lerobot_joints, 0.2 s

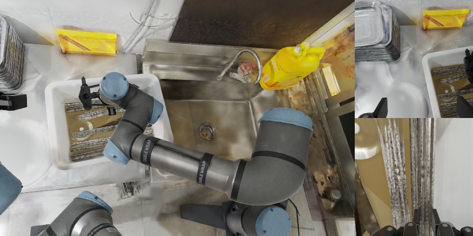R joints -29 -126 -85 -50 78 -38, 517 185 69, 26 4 -97, 96 14 26, 19. L joints -45 -54 -110 -86 71 42, 375 424 416, 47 0 -88, -1 -100 -1, 88. Camera 146 196 955, 30 -30 -91, -10 -95 28
{"right_j1.pos": -28.8, "right_j2.pos": -125.5, "right_j3.pos": -84.7, "right_j4.pos": -50.5, "right_j5.pos": 78.1, "right_j6.pos": -38.4, "right_grip.pos": 22, "left_j1.pos": -44.9, "left_j2.pos": -54.1, "left_j3.pos": -109.7, "left_j4.pos": -85.6, "left_j5.pos": 71.2, "left_j6.pos": 42.1, "left_grip.pos": 100}

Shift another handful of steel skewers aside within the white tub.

{"right_j1.pos": -28.3, "right_j2.pos": -125.9, "right_j3.pos": -86.0, "right_j4.pos": -47.4, "right_j5.pos": 75.3, "right_j6.pos": -38.3, "right_grip.pos": 0, "left_j1.pos": -44.9, "left_j2.pos": -54.1, "left_j3.pos": -109.7, "left_j4.pos": -85.6, "left_j5.pos": 71.2, "left_j6.pos": 42.1, "left_grip.pos": 100}
